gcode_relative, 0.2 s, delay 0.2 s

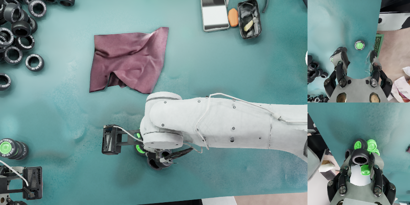R 261 24 59, -13 15 -98, 98 -11 -14, 49. L 180 348 104, 0 -28 -96, -100 0 0, 65. Camera 225 17 960, 16 -1 -99, -9 -100 0

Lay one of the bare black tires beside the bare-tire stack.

T1 G91 G1 X0.1 Y0.0 Z16.2 A0.0 B0.0 C0.1 S34.7
T2 G91 G1 X0.3 Y0.7 Z0.7 A0.2 B-0.1 C0.1 S65.6
